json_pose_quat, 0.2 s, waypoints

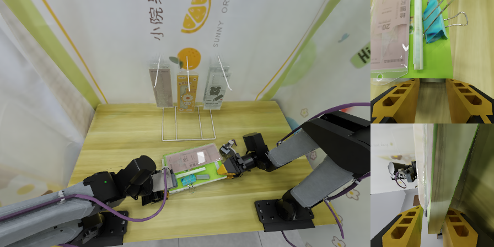R 135 -110 48, -26 96 -12, -4 -13 -99, 27. L 102 102 31, 10 -60 -79, -99 -17 0, 43. Camera -14 54 620, 56 -7 -83, -7 -100 3
{"right": {"position": [0.135, -0.110, 0.048], "rotation": [0.656, -0.744, -0.071, 0.111], "gripper": 0.027}, "left": {"position": [0.102, 0.102, 0.031], "rotation": [0.206, 0.725, -0.610, 0.245], "gripper": 0.043}}

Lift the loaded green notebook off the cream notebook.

{"right": {"position": [0.137, -0.111, 0.049], "rotation": [0.666, -0.730, -0.049, 0.147], "gripper": 0.025}, "left": {"position": [0.100, 0.104, 0.029], "rotation": [0.206, 0.726, -0.611, 0.239], "gripper": 0.042}}
